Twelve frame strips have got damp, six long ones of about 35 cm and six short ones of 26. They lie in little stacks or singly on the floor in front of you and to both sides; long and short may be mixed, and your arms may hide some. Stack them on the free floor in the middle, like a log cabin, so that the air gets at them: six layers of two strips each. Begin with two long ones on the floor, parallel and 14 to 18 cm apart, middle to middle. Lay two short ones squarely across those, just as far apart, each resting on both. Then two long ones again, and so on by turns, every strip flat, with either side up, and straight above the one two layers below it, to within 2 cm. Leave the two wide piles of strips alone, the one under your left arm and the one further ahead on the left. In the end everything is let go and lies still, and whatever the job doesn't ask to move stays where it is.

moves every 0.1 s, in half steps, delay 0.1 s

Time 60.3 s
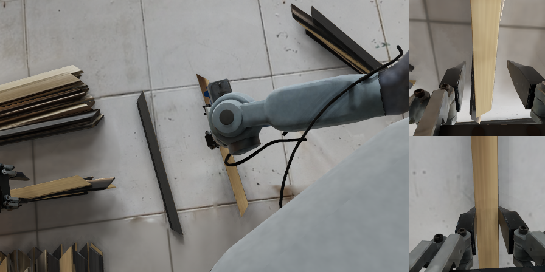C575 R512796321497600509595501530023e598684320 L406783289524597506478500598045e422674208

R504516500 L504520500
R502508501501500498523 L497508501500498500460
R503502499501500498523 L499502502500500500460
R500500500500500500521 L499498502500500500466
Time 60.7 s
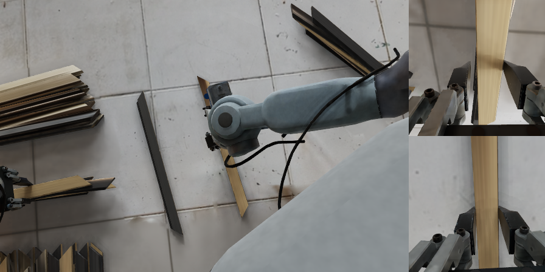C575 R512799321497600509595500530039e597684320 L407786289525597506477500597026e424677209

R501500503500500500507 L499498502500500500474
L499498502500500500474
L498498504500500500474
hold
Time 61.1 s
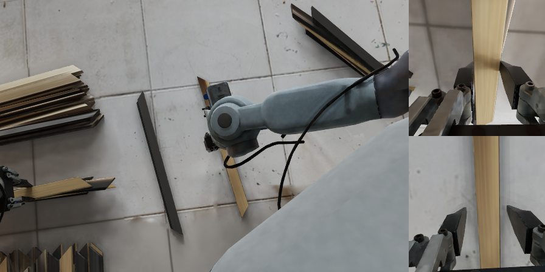C575 R512799321497600509595500530046e597685320 L407786289525597506477500597026e424677210

hold
R502490501 L500490500
R500482500 L500480500
R496468500 L497464501
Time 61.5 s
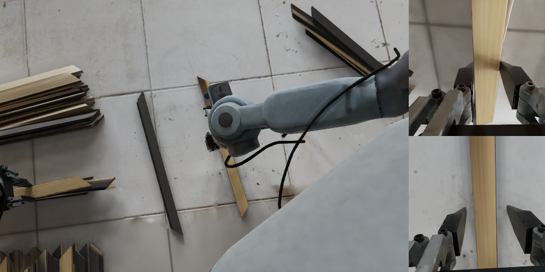C575 R513797322498600509595499530046e598684320 L407784289525597505477501597026e424677209

R494460499 L497454501e499500479
R493458501 L498454504e501502480
R493462501 L503458504
R493476501 L502476501
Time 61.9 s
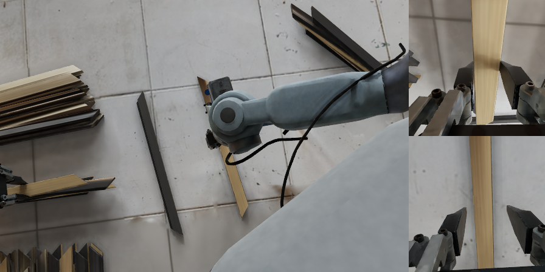C575 R513790321498600509595499530046e599682321 L407775289525597505477500597026e424676207

R495490502 L500492500
R496496498
hold
hold
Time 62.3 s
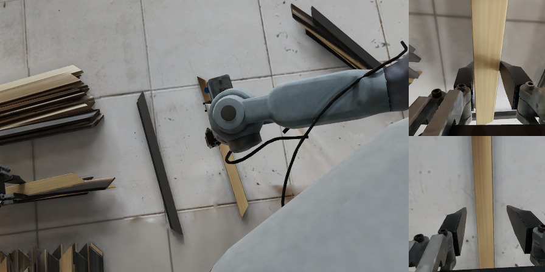C575 R513789321497600509595500530046e601681322 L407774289525597506477500597026e424676205

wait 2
R501478503 L520500501
R506454505 L539500502
R526430527502494501500 L575500508500500500490
R546418542501488503500 L599500509500498500490
R573434563504484502500 L623500510
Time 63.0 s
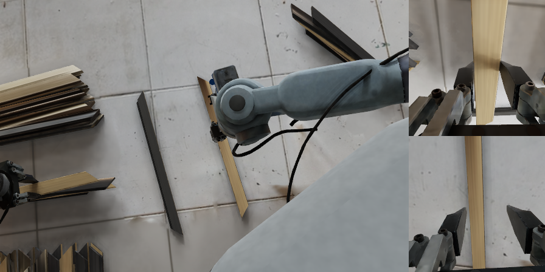C575 R519778326498600509594499533046e608674325 L419774290524597506474501597026e426679202

R583452570503482504500 L631500512503500499490
R598474576504480502500 L637498515
R601486580504480502500 L634498511
R603496574503480499500 L633498513501500498490
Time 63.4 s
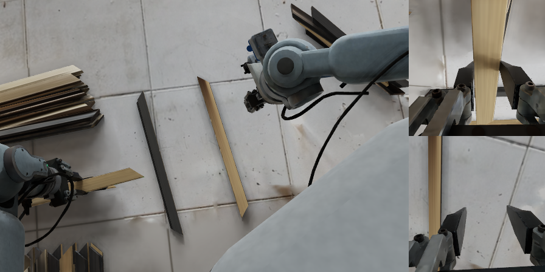C575 R537771341494599510588501547046e623656329 L443774292524597507473500596026e432683199

R608500579503482499500 L632500510
R608502579503482499500 L632500510
R614504580503482499500 L632500510501500498490
R612506579503482499500 L634504511
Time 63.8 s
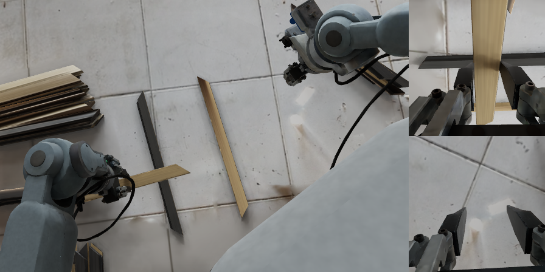C575 R557770357490599512581501559046e633640328 L468775294524597507471500596026e439689200

R616508581503484499500 L632510510501500498490
R608510574503484499500 L620524508
R607512572501486498500 L607532506501500498490e545526521
R587516559501488498500 L579544500
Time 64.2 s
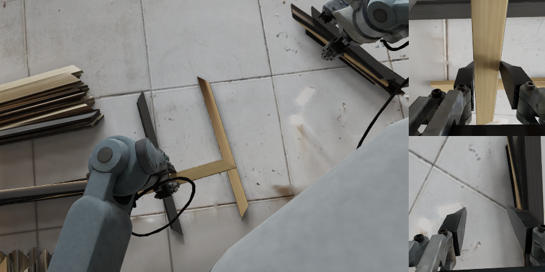C575 R576771371487599511572501569046e636632327 L492778296524597508470499596026e448695204

R575518555503490499500 L556552497
R548520534 L529550497497498501490
R535524523 L513542496
R512516506 L504524497
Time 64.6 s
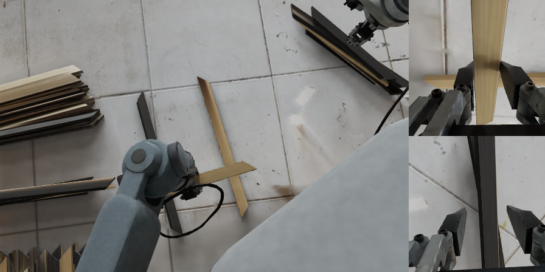C575 R587775380487598512569500573046e637631327 L499787297524597508470500595026e454697206

R506508501 L502510496
hold
hold
hold
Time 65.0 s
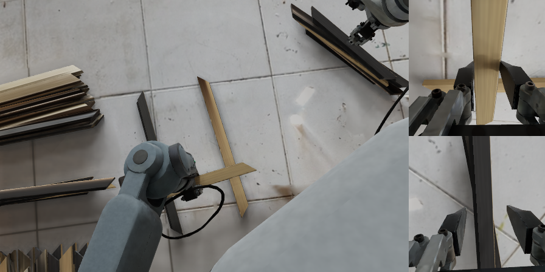C575 R588775380487598512569500572046e636632327 L499788296524597508470500595026e455698206

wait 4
R499518497 L500514500
R497534496 L498526499
R498542495 L497534496
R503540499 L497532496
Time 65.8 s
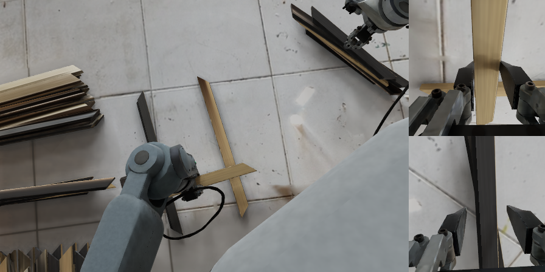C575 R587781379487598512569500573046e635636328 L499792296524597508470499595026e456698206

R504528500 L499522497
R504518500 L499516497
R504508502500500500460 L500508500500500500523
R502504501500500500460 L500502500500500500523
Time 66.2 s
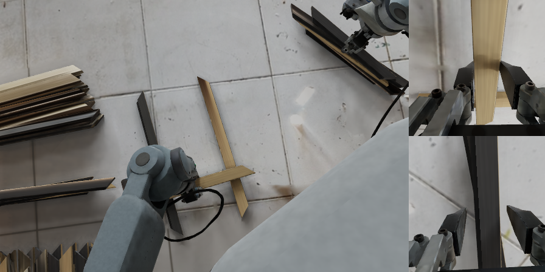C575 R587785379487598512569500573035e634639328 L499796296524597508470500595027e457699206

R502500501500500500465 L500500500500500500520
R500500500500500500475 L500500500500500500506
R500500500501500498475
R500500500501500498475
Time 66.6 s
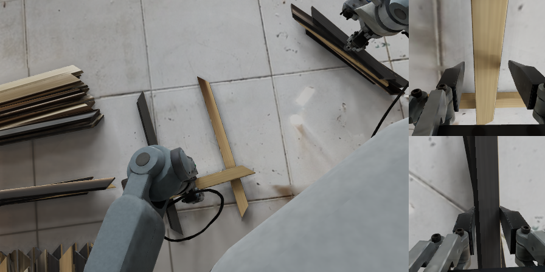C575 R587785379487598512569500573026e633639328 L499796296524597508470500595047e457699207

hold
R500490500 L500492500
R500480500 L500482500
R501464503 L497468501
